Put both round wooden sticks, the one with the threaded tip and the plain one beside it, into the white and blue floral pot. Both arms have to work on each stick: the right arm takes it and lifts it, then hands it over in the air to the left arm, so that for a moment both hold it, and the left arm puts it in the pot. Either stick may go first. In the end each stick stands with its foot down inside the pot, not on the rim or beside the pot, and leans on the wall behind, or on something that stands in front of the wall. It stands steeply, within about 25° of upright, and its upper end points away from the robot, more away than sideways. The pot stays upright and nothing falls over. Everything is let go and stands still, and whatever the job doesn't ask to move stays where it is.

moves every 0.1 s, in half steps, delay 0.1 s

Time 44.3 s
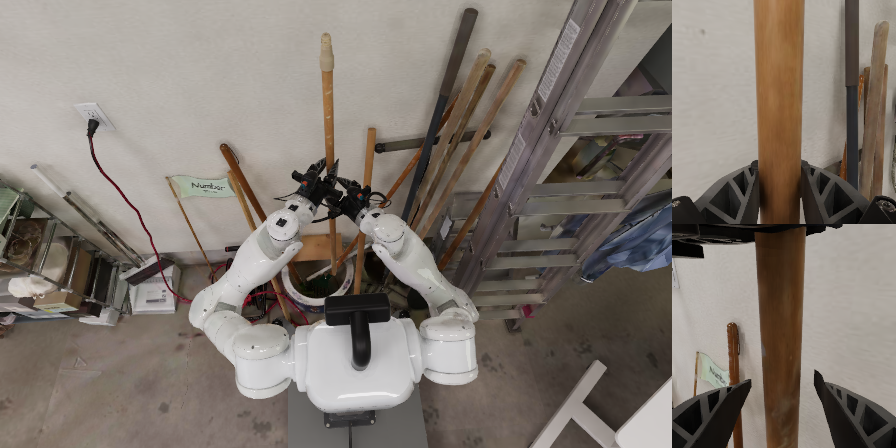C560 R490727419437514577577500563049e580763331 L495701421548499588588502452020e414746327

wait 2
R520496477 L498506500
R537492454 L496512500
R530494468 L496510502
R532514474500502500500e550492469 L496514500500498500490
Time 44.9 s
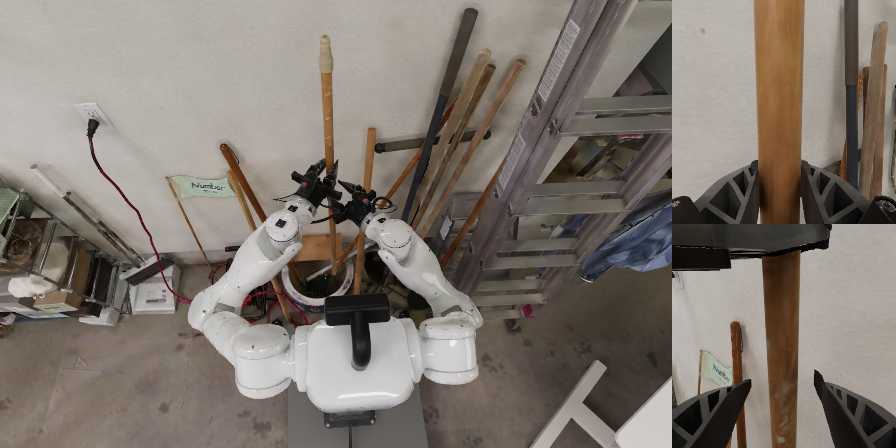C560 R495726413437514576577501564049e585764327 L495702421549499587587502451020e413747326

R544530467498504500500e567488452 L494520500500496500490
R544534469 L494524500
R531548490496504500500 L492528499
R522564507494504500500 L490534499498498500490
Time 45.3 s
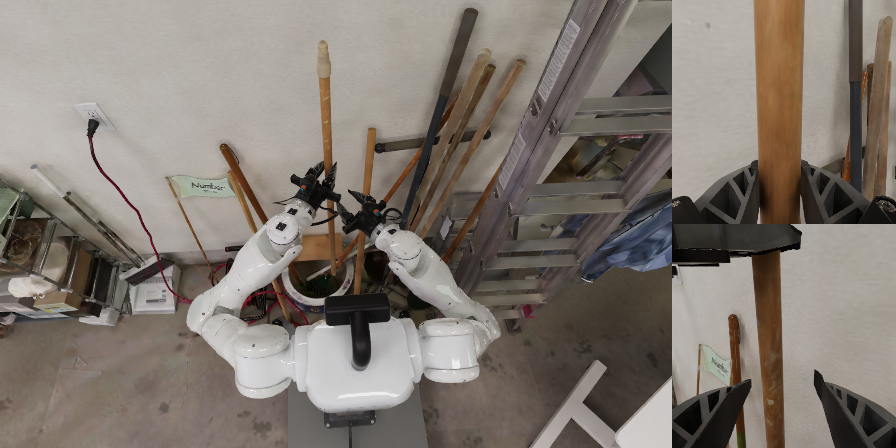C560 R502731408438514578578502562049e593763320 L493704421547499588588502453020e412748324

R519576513492506497500 L488540499496496502490
R519576515492506497500 L488544499
R517576515492504499500 L484550499498496500490
R519576515494504500500 L484556499498494500490
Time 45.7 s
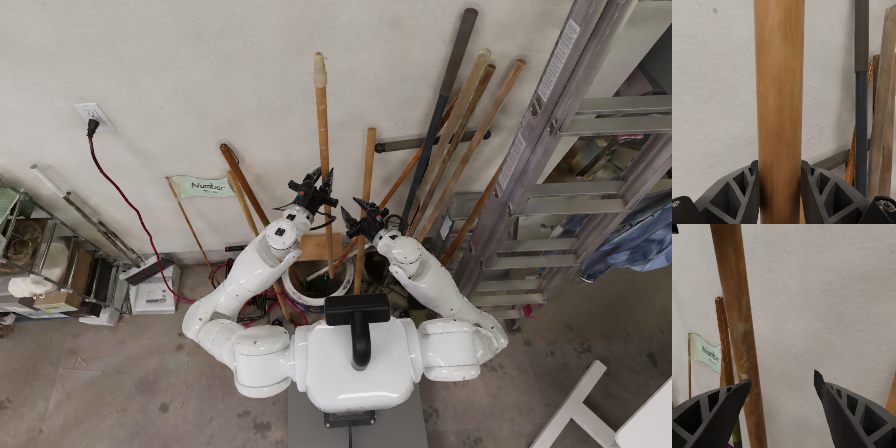C560 R506746411441518579581505559049e596763313 L490712421545499589589501455020e410749319

R519576513494506498500 L488556497
R519576513492506497500 L488554497496496500490
R517572515492504499500 L486556499
R517574515494504498500 L488556499498496502490
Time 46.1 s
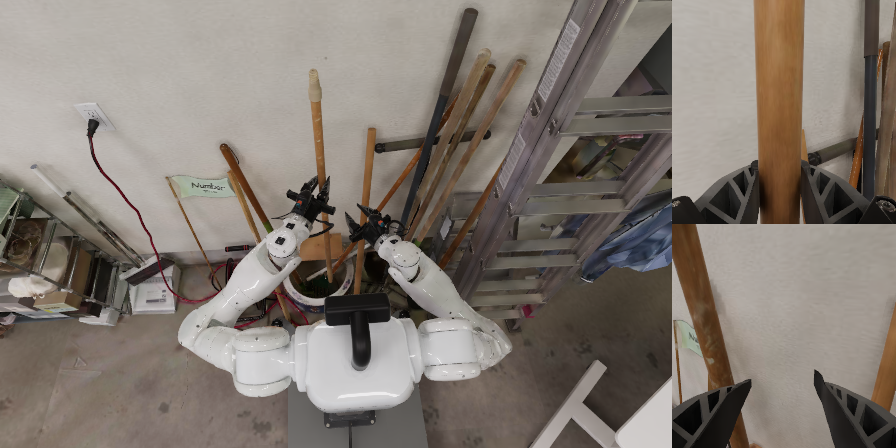C560 R509760414444522580583508555049e597763309 L487722421542500591591500458020e408750313

R519574515494506498500 L490558499498496502490
R519574513494506500500 L492558497496496500490
R517572513494504500500 L494558500
R515574513492504499500 L494558500498496500490
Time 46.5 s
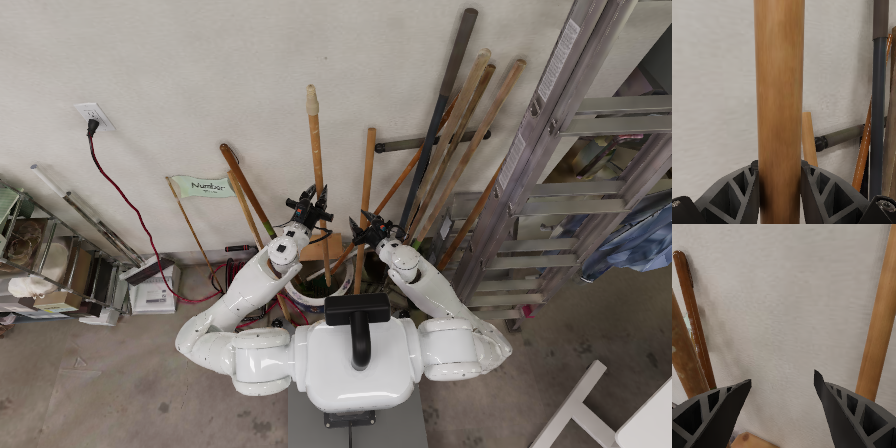C560 R513775417447525581585510552049e597764307 L486732421540500592592500460020e407751308

R517570515494506500500e483514491 L494558500
R515570515494504500500e481514491 L496558498498496502490
R517572515494504500500 L498558500
R519570515494506500500 L500556500498496500490
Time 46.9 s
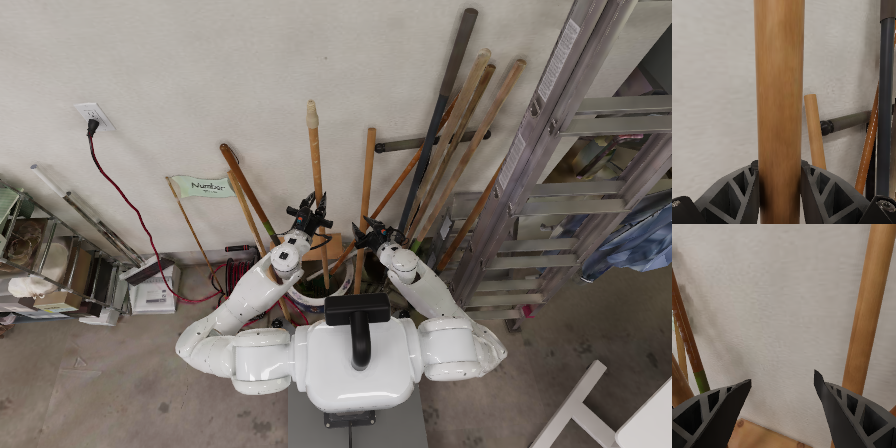C560 R516789421450528582587512548049e594766306 L484742421538500593593501462020e408753305

R517570513494506500500 L502556498
R515570515494504500500 L502556498
R517570517494504498500 L502556498498496500490
R517566517494506498500 L502556498
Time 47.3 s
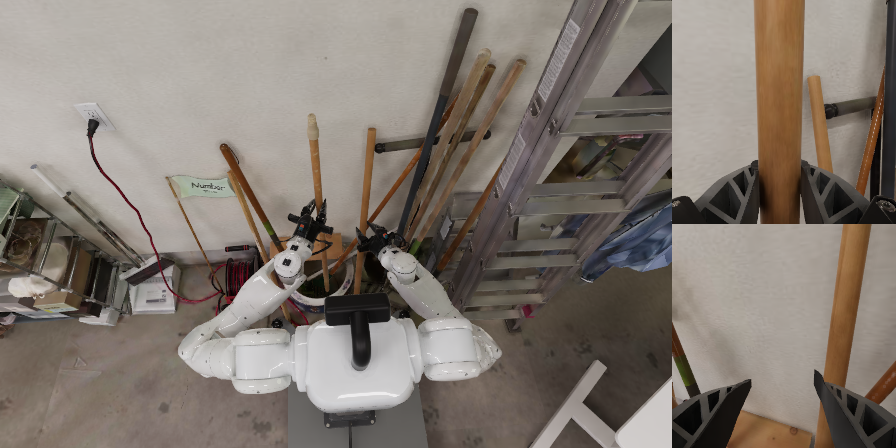C560 R519802423453532582588514545049e591768306 L484751421536500593593501464020e409755303

R515566517494504500500 L504556498
R515568515496504500500 L502556500498498500490
R519568517496506500500e467514508 L502556498498496500490
R515568515494504500500e465514512 L502556498
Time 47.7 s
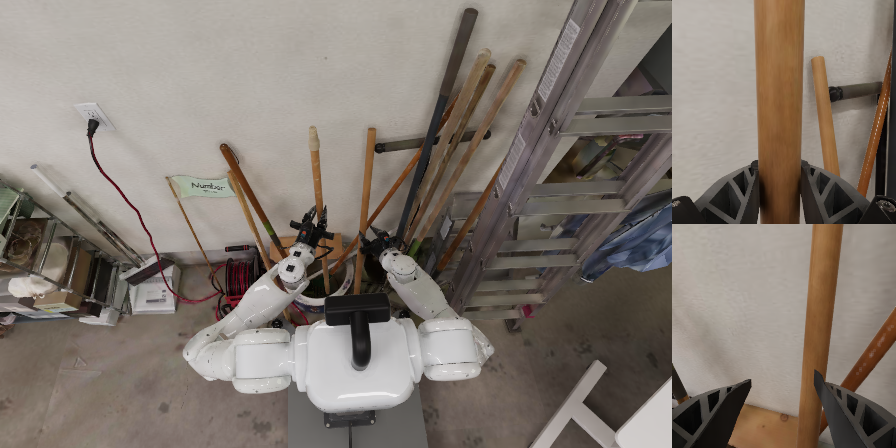C560 R523819426456536583590515541049e586770309 L484762421533500594594501467020e412758302

R515558517494504500500 L502550498
R511538513 L502536498498498500490
R501526518500502500500 L504530498
R497524522 L504528498
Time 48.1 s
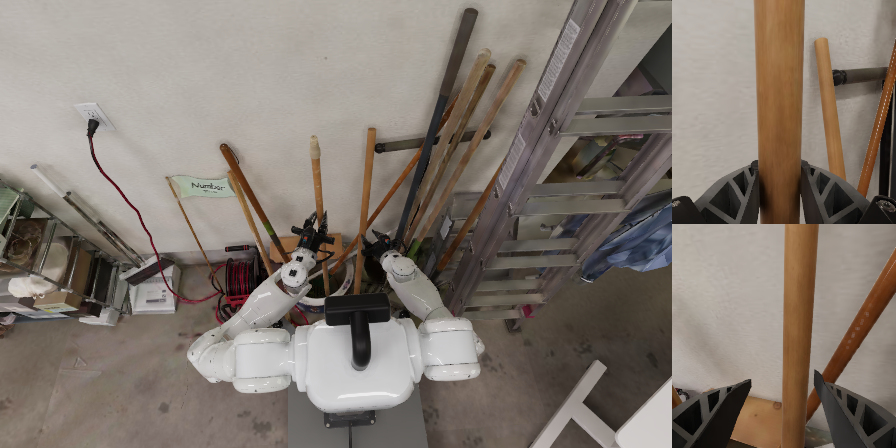C560 R525828429459538583591517538049e581771312 L484770421532500595595501468020e414759301

R495522522500500500500 L502528498
R497516518 L502522496498498500490
R497512514498502500500 L504518496
R497510512 L504516498
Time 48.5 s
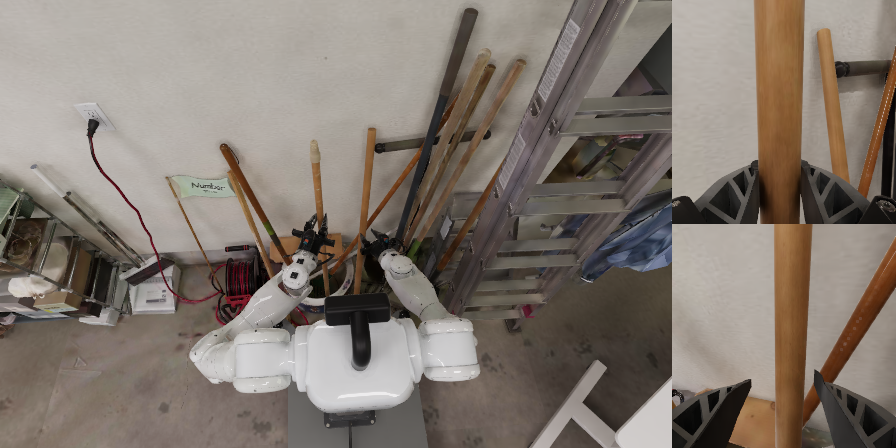C560 R525832432459539582591517537049e578771315 L484773421531501595595500469020e415760301

R497510512 L502516498
R497510512 L502516498
R497508512 L504516496
R497506510 L504512498
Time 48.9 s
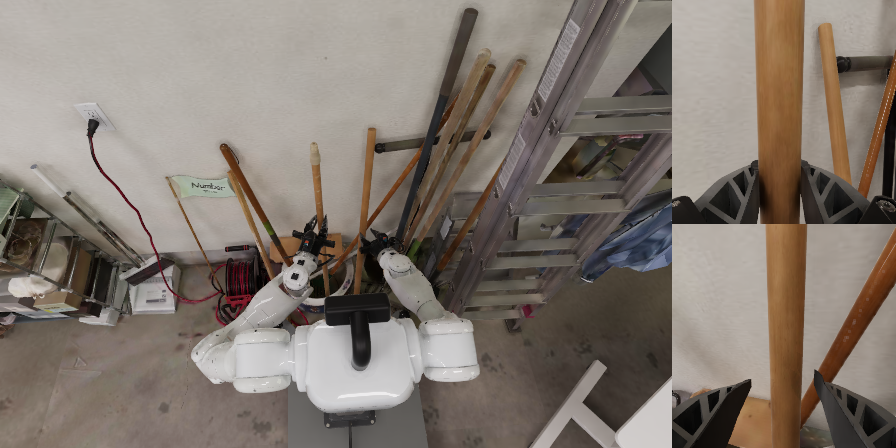C560 R524835435460540582591518536049e575771317 L484776421531501595595500469020e415761301

R498502506 L506508498
L504504498
L504502496
L504502498
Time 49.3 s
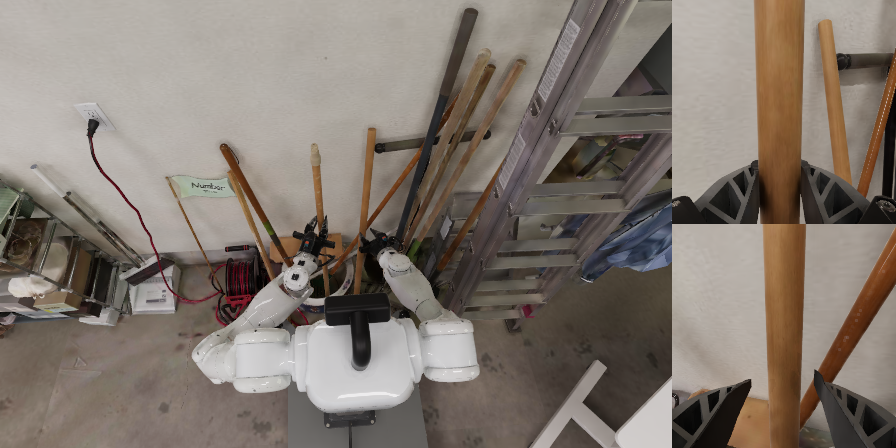C560 R524835435460539583591517537049e574771319 L484777421531501595595500469020e416761301

L504502498
hold
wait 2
L500504498
L500508500
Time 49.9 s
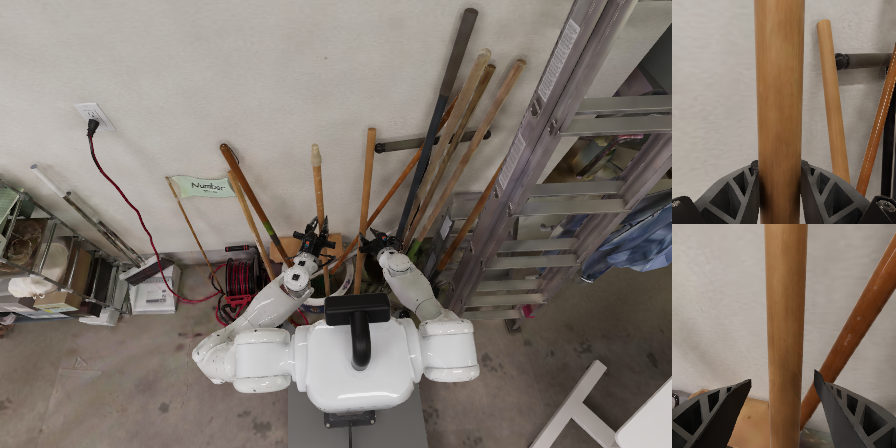C560 R524835435459539583591517537049e574771319 L484777421531501595595500469020e416761301

L500510500
L500510500
L500510500
L500510498
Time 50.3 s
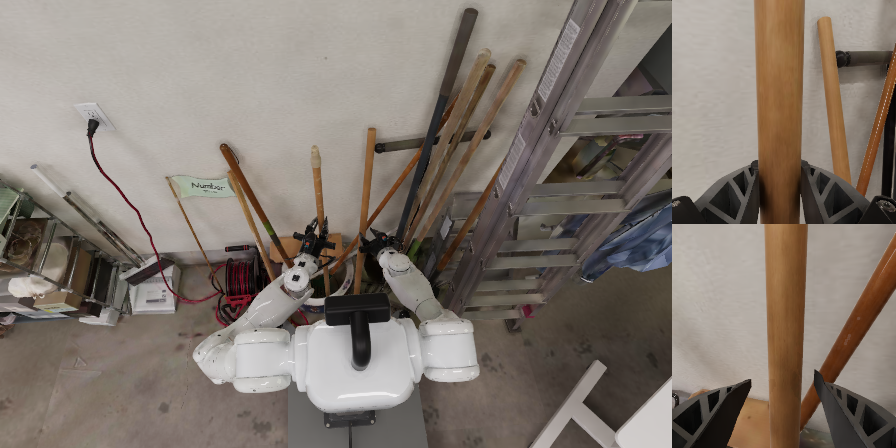C560 R524835435459539583591517537049e574771319 L484779421531501595595500469020e416762301

L500510498
L502510500
L502510500
L500508500
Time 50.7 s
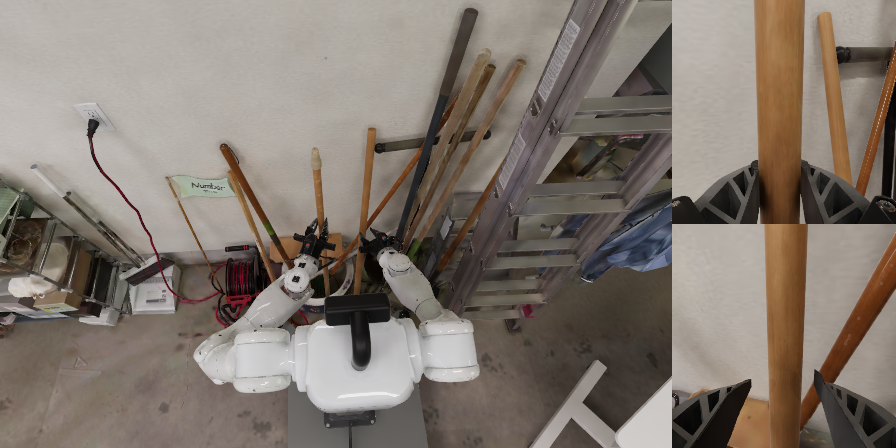C560 R524835435459539583591517537049e574771319 L484781421531501595595500469020e417762301

L500508500
L500512500
L500514500
L500500500500500500490
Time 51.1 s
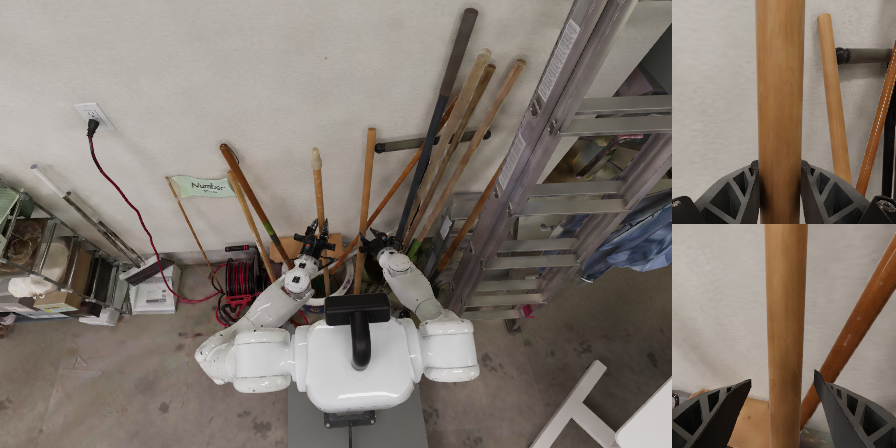C560 R524835435459539583591517537049e574771319 L484781421531500595595500469020e417762301

hold
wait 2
L497504518
L496504534496498500490
L494506556492498499490
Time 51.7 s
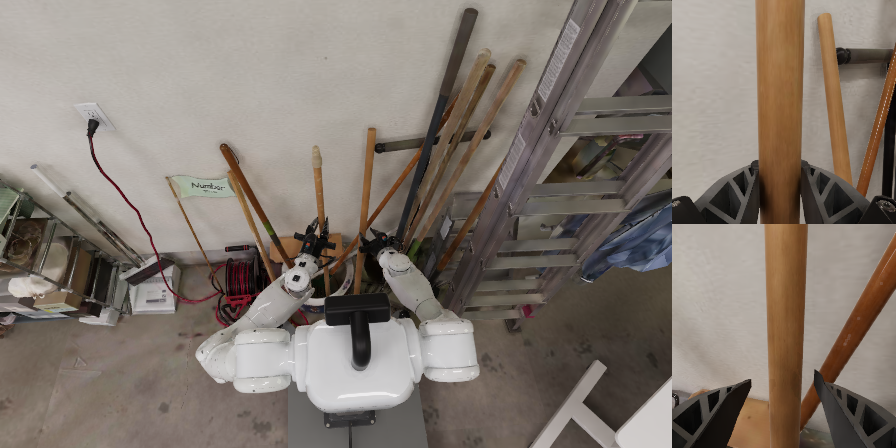C560 R524835435459539583591517537049e574771319 L484781424531501595595499469020e419762303

L495508570490500499490
L496506562492500499490
L496508562492500501490
L495510568490500501490
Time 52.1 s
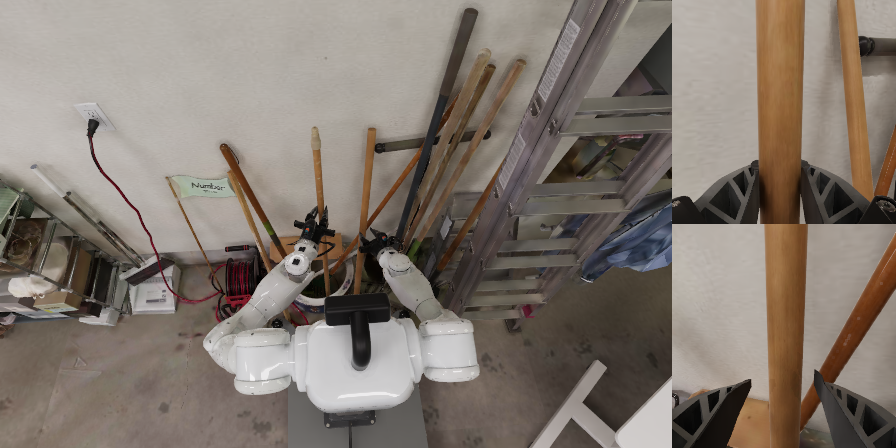C560 R524835435459539583591517537049e574771319 L484782435531506595595497469020e422763310

L493510574488498499490
L495508546494498500490
L497508544494500500490
L499510550492500499490
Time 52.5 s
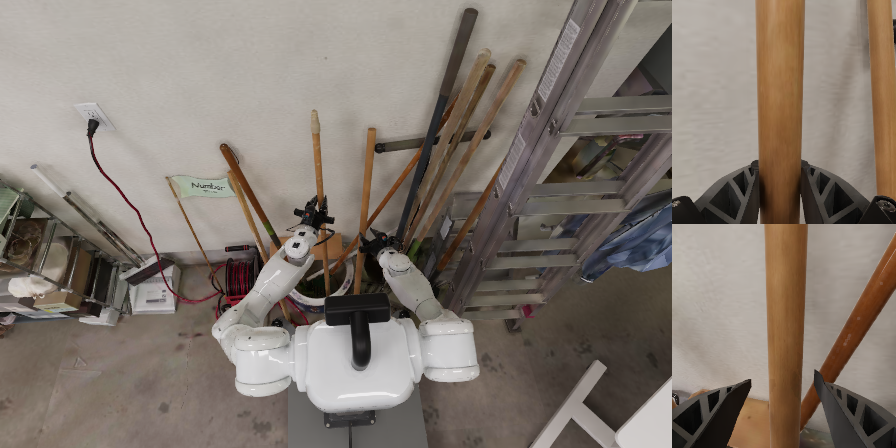C560 R524835435459539583591517537049e574771319 L483783447531511594595495469020e427762319

L494510552492500499490
L497508540
L496506528496500500490
L499506522
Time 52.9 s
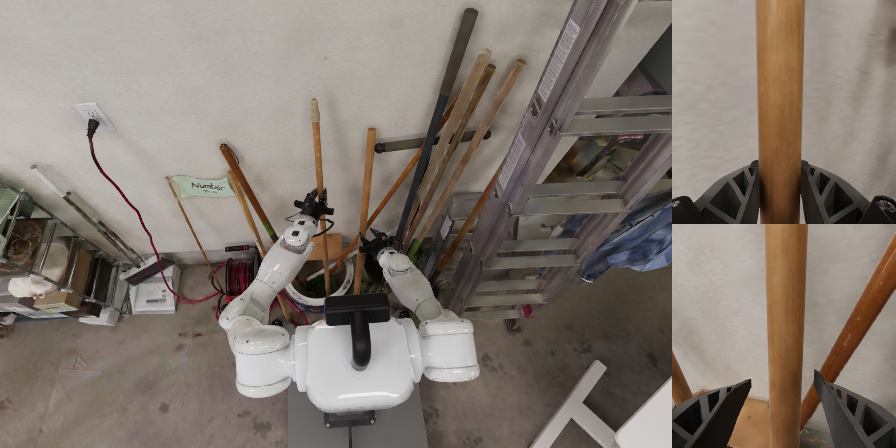C560 R524835435459539583591517537049e574771319 L483785456531515594595494469020e431760326

L499506522496500500490
L499506520
L499504516
L499504514498500500490
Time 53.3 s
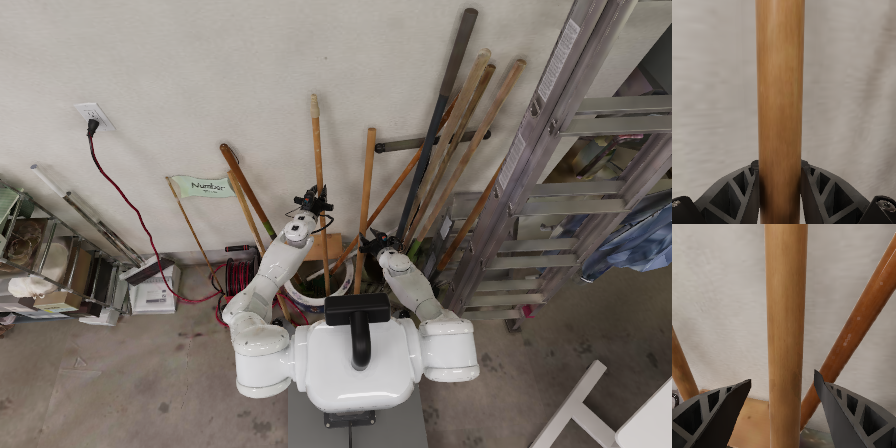C560 R524835435459539583591517537049e574771319 L482786460531516593595493469020e433759329

L499504514496500500490
L501504516
L501504512
L500502504
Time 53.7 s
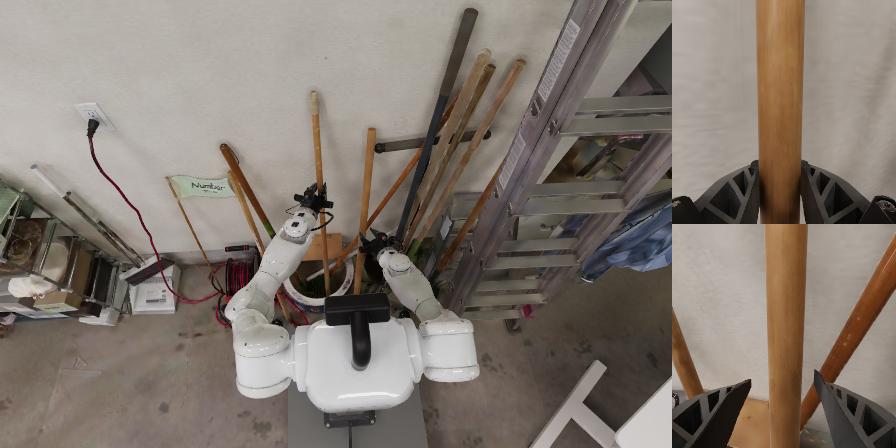C560 R524835435459539583591517537049e574771319 L482786462532518593595493469020e434758331

hold
hold
hold
R495506512 L500502502498498502522
R490514525 L500502502498498502522
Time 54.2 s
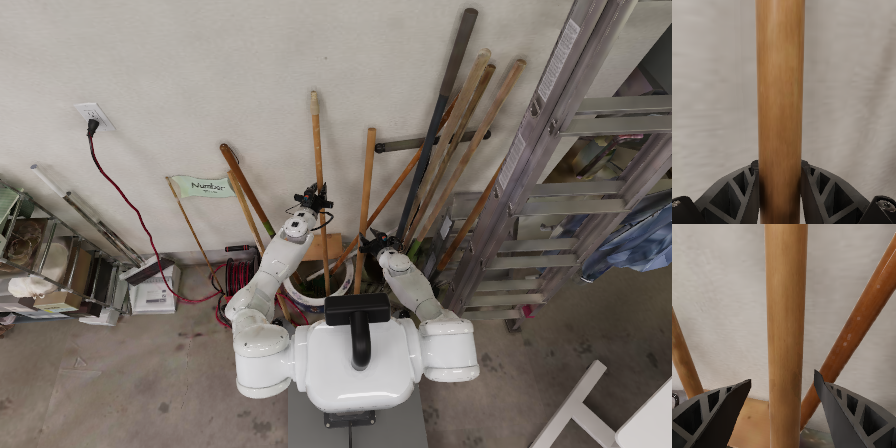C560 R524835436459539583591517537049e574771319 L482786462531518593595493469021e434758331

R488514533498500498500 L500500500500500500517
R488514533
R488510529 L497502488
R488508525 L494500478
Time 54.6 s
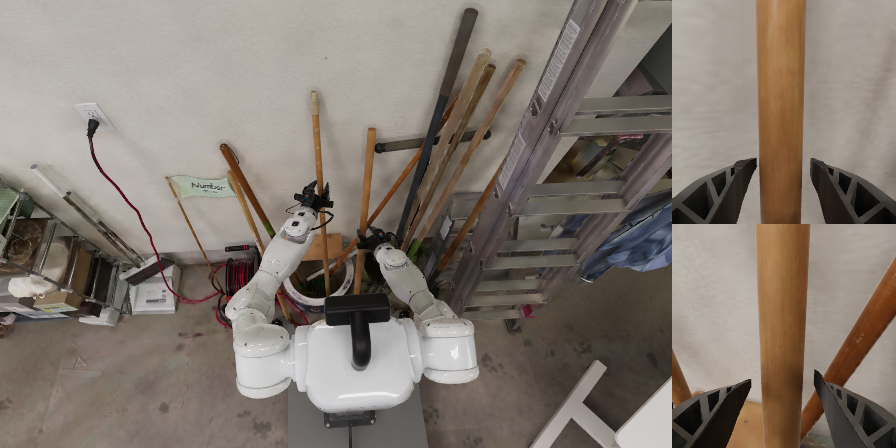C560 R522839441460540582591517537049e568770326 L482786462531518593595493469040e434758331

R493504518 L482496463
R495502512 L479492456
R497504508 L481494459
R498502504 L490498475
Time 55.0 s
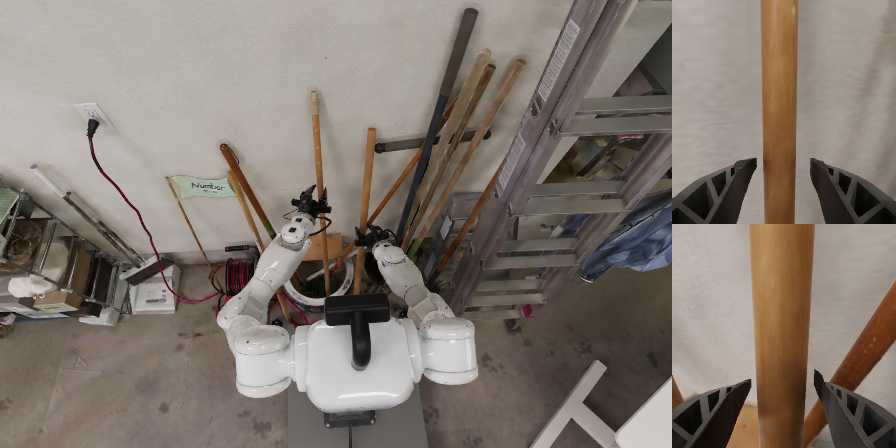C560 R520840445460540582592517537049e564768331 L480784454531518593595493469040e428759325

L489498479
L489496479
L487498479
L491498483
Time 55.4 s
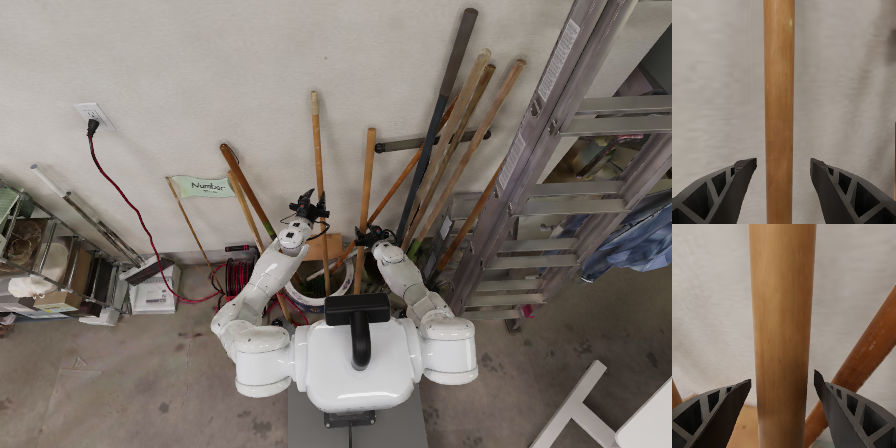C560 R520840445460540582592517537049e564768331 L479783450532518593595493469040e425760321

L491500485
L491498485
L491498485
L491498485
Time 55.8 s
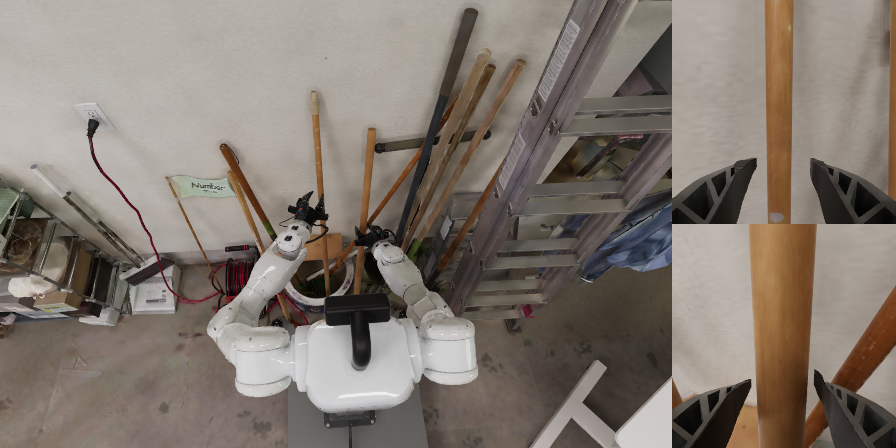C560 R520840445460540582592517537049e564768331 L478783447532518593595493469040e423760319

R500500502500500500460 L493500491
R500500502500500500460 L494502498
R500500500500500500465 L496500500
R502500502500500500469 L496500500
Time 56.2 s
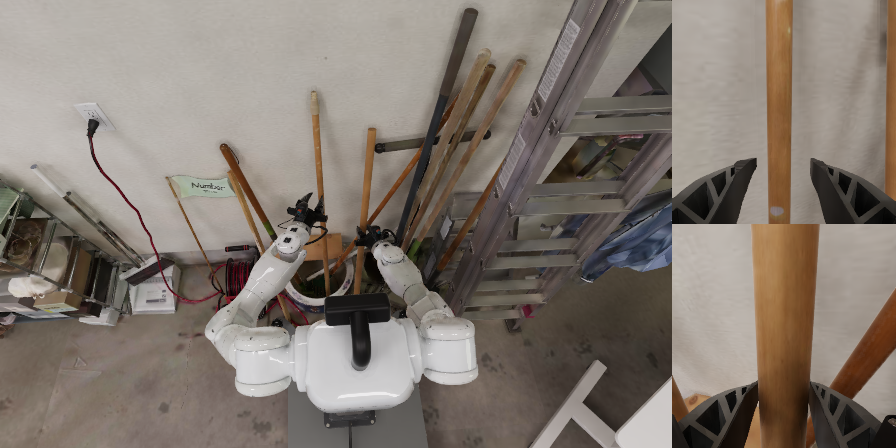C560 R520840445459540582591517537031e564768331 L477783446532518593595493469040e422760317

R502500502500500500469 L496500500
R502500500500500500469 L494500500
L496502500
hold
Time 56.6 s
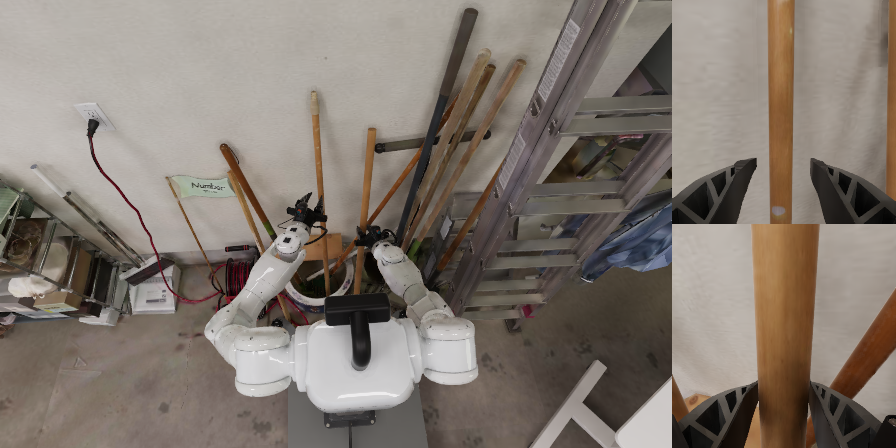C560 R520840445459540582591517537031e564768331 L477783446531518593595493470040e422760317

hold
hold
R499494488502500500490 L503484492500502500516
R498488474504500500490 L505468482502502500516
R493480455510498501490 L506448474506504500508
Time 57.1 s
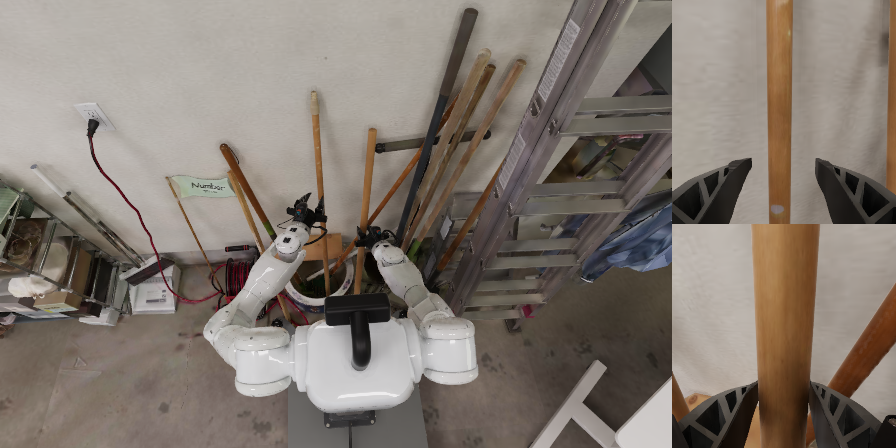C560 R520839443460540582592516537031e565769329 L477781445532518593595493469051e421759317

R492474443512496501490 L510440467506506500500
R493480449508496501490 L506450474
R491476449508498501490 L508456476504504498500
R488466443512498501490 L508456474
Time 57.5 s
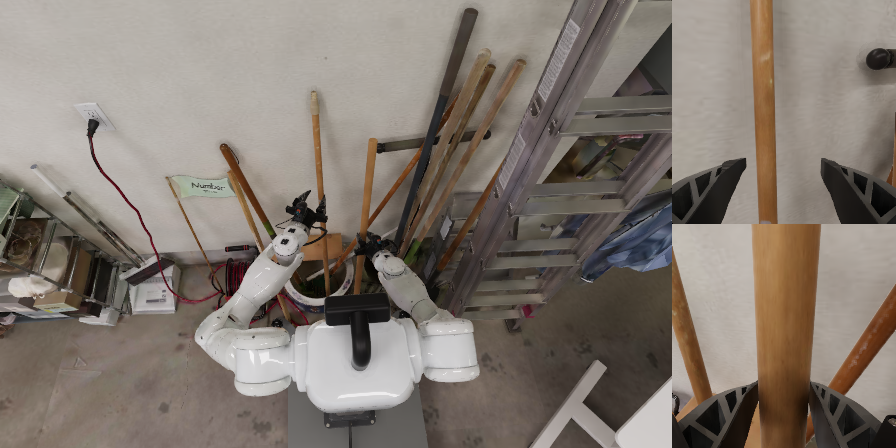C560 R519835432459534584591513539031e573772317 L479770439535515593594494466055e416757313

R486460435512496501490 L506452472504504500500
R491474455508496501490 L505466480
R485450457508494501490 L506456476504504500500
R479416448512492499490 L510434465506504500500
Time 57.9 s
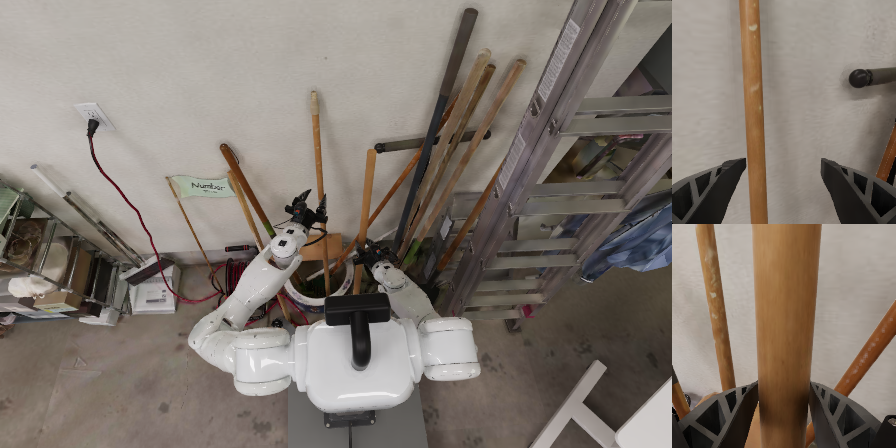C560 R517828422457530585590510542031e579773307 L480762434537513592593494463055e412755310

R471390460512490501490e533492450 L511418459508506501500
R470388476506490500490e522494467 L513422455506508498500
R470376494506492500490 L511422457506506498500
R472374502508492501490 L513422457508506501500
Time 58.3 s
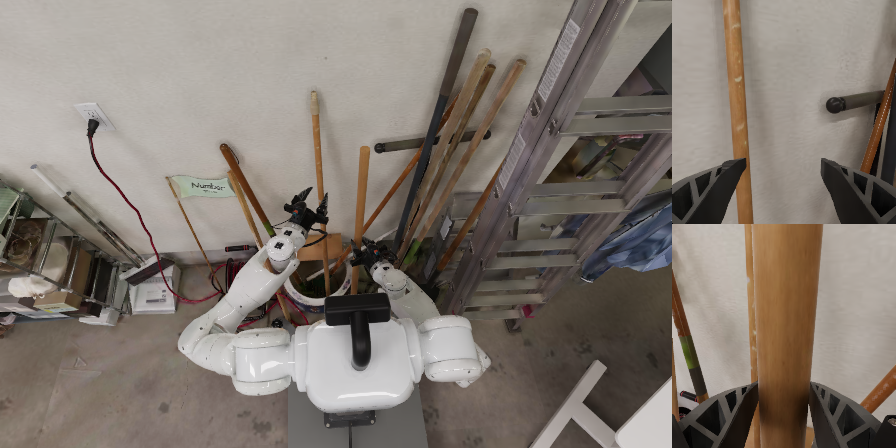C560 R511807416452527583587507548031e585771301 L482746425541509591591496460055e407752308

R472374504508492503490 L513420457508506501500
R472372506506492500490 L511422457506506500500
R472370506506492500490 L511426461506506500500
R471366508508490503490 L510432465508506501500
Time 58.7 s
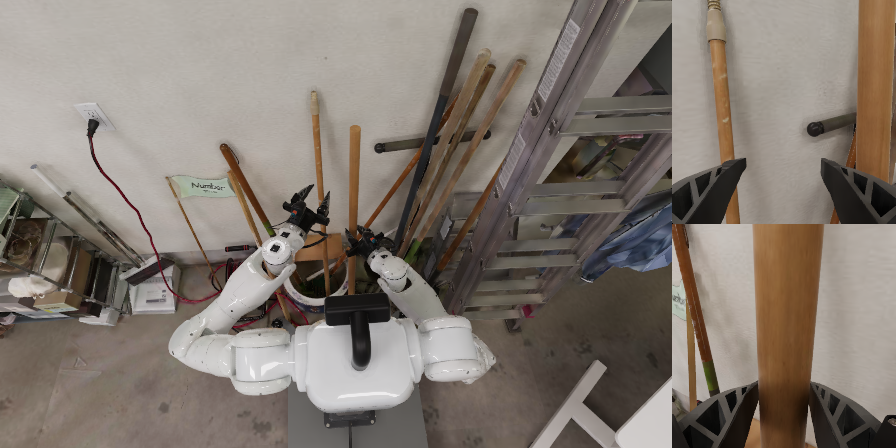C560 R506784415447527580584505554031e588770303 L484731417544505589590497456055e404748306

R476386506508492503490 L508448472506504500500
R478404506508494501490e480506525 L505462480
R478416504506494502490e476506524 L505468484504502500500
R484436505506496504490 L503476488
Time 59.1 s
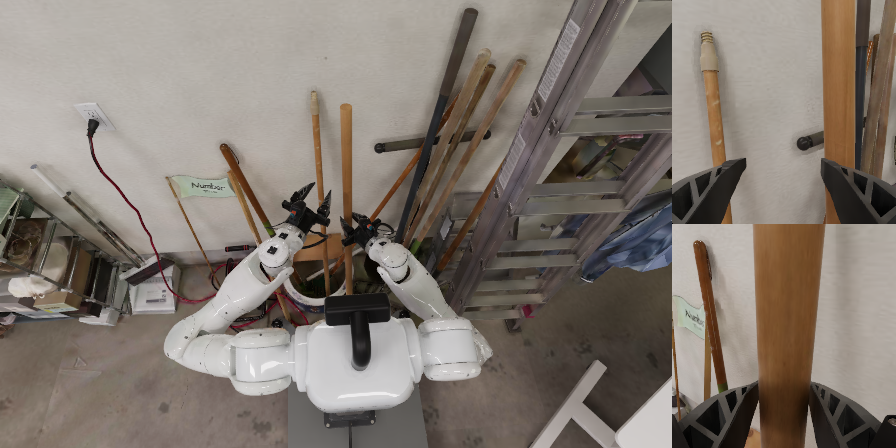C560 R502768416444526578582503558031e586770308 L486723413546503589589499454055e402746306

R481436507508496505490 L503482490
R476430506508496505490 L503480490
R470416506510496505490 L503478488502502500500
R478438504508496505490 L503482492
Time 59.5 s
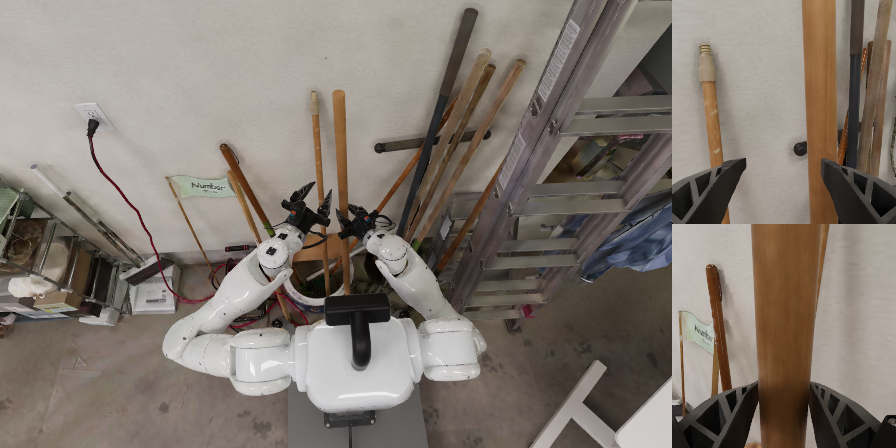C560 R498755417441522578580502560031e583770314 L486719410547502588588499453055e402746306

R478448504508496507490 L503486492
R478454506508496505490 L505484492502502500500
R478454506508498505490 L503484492
R484466505508498505490 L502488494
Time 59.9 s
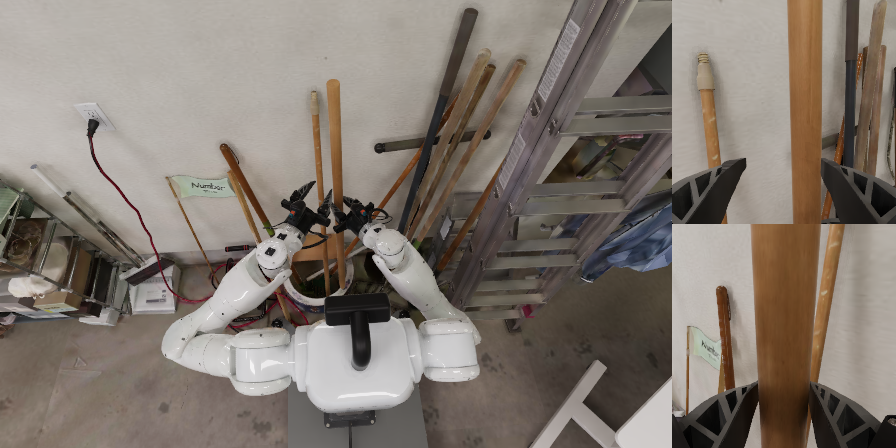C560 R494747418439518577579501562031e580770318 L486716409547502588588500453055e401745306

R486472503508498505490 L502488494
R488476503506498502490 L502490496502502498500
R488476503504498504490 L502490496
R490476503504500504490 L500494496
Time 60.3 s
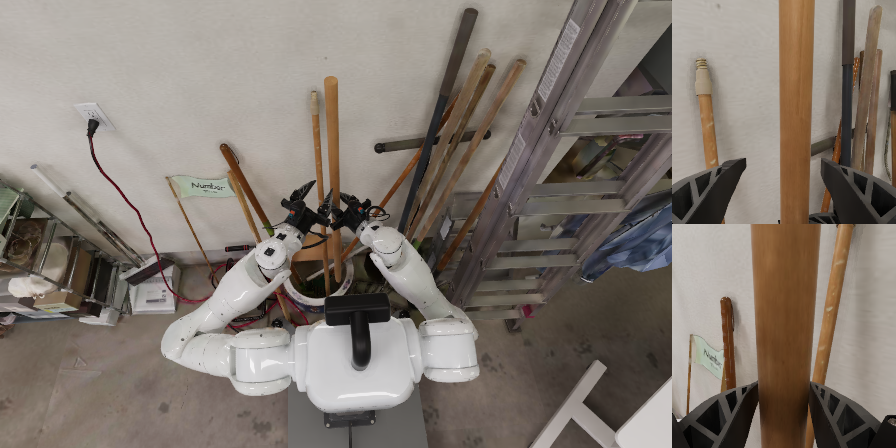C560 R492744419438515577578500562031e579769320 L487715408548501588588499452055e401745306

R490478503506500502490 L502494496
R490480503506498502490 L502492496
R490480503506498504490 L502490494
R492484501 L502492496
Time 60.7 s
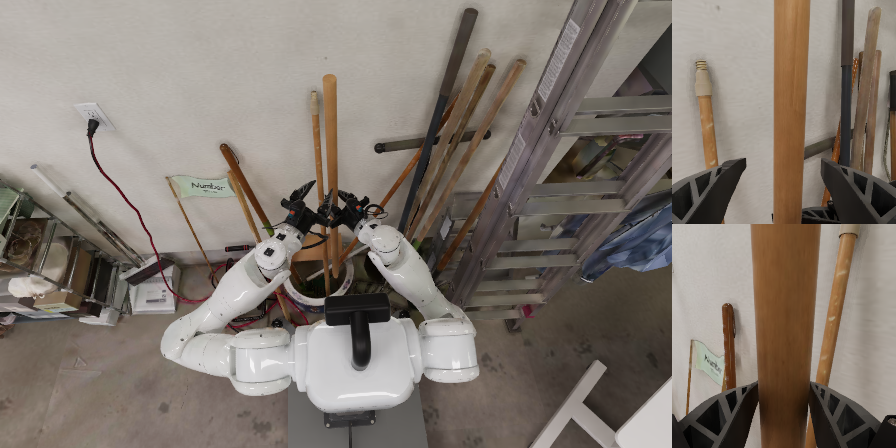C560 R490742420438513577578500563031e578769321 L487714408548501588588499452055e401745306

R496488500 L502496498
R498490500
R498490500
R498490500
R498490500
R498492500
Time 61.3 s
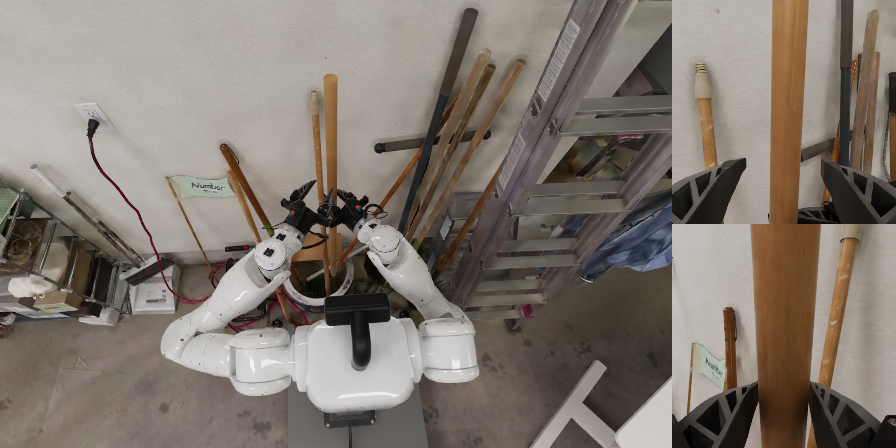C560 R490741420437511577578500563031e577769322 L487713407548501588588499452055e401745307

R500494500
R500496500
hold
hold
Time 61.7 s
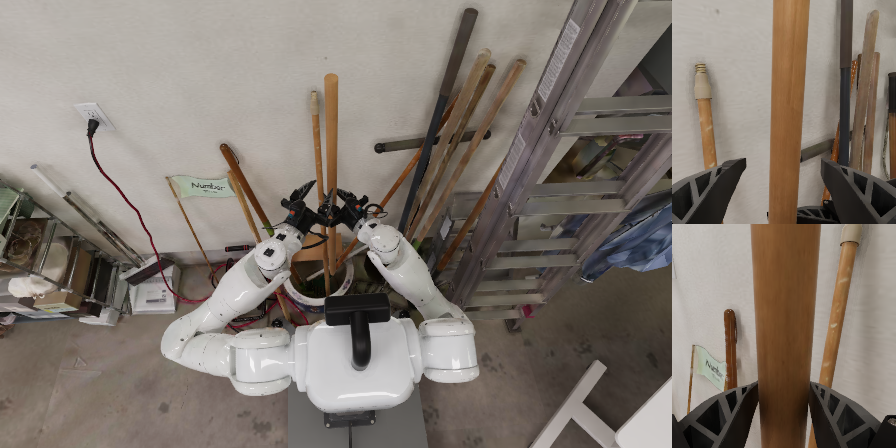C560 R489740420437511577578500563031e577769322 L487713407548500588588499452055e402745308

hold
L512500523504500502492
L523502540506500504492
L527504542504502502495
L516502523
L513500519
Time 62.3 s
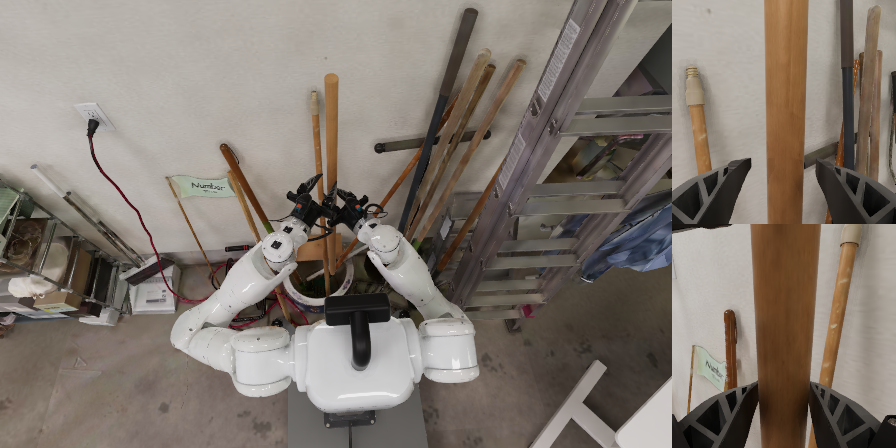C560 R489740420437511577578500563031e577769322 L491713414548499588587503452048e406747314

L513500521
L513500521
L511502519
L509502515
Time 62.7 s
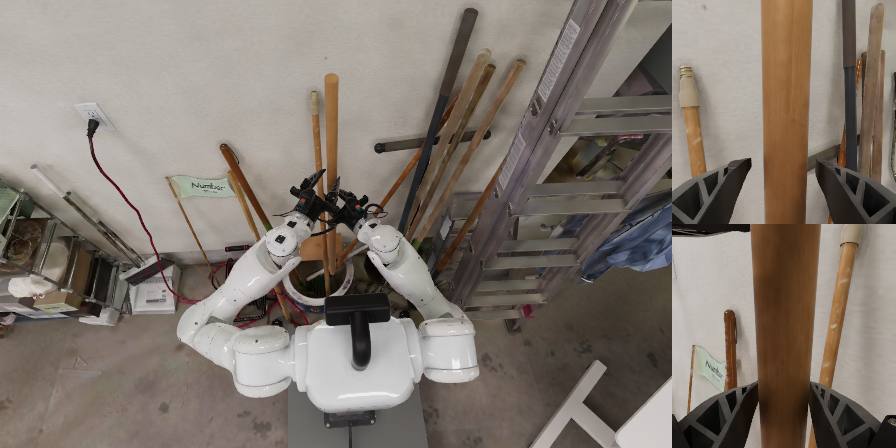C560 R489740420437511577578500563031e577769322 L493713418548498587587503452048e408748317

L509502513
L509502513
L509502513
L505502510
